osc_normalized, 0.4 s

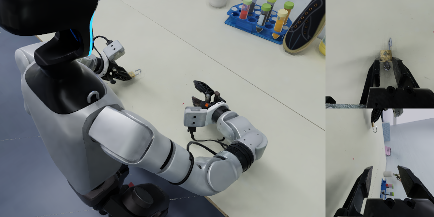R 294 -64 101, 25 95 -18, 17 14 97, 49. L 236 176 32, 70 -25 -67, -25 -96 9, 23. Camera -121 -357 669, 43 44 -79, 71 -70 0

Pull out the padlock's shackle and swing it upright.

[0.001, -0.002, 0.001, 0.001, -0.001, 0.002, -0.22, -0.022, 0.067, -0.048, 0.027, -0.008, 0.133, 1.00]
